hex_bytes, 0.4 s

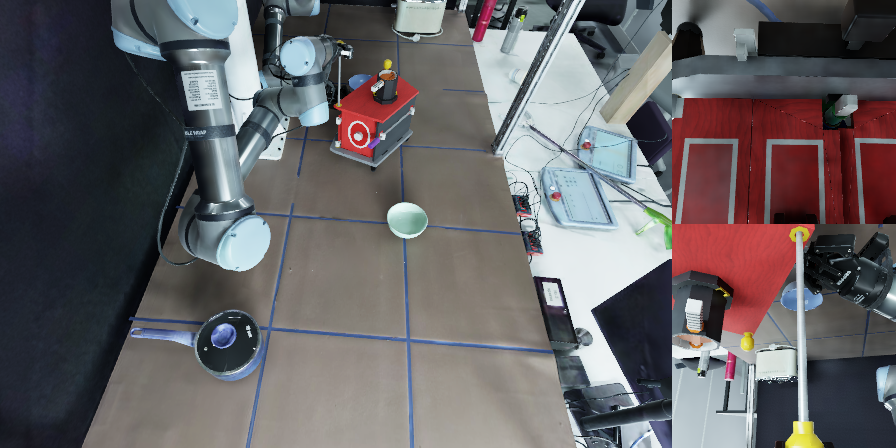R 14 569 1026, 32 40 86, -94 0 35, 28. L 62 865 1132, 76 26 -60, 62 0 78, 17. Camera 1024, 1 82 57, 100 -1 0

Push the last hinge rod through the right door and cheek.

8CF7FB85A800800800FFC800800800800800800FFF
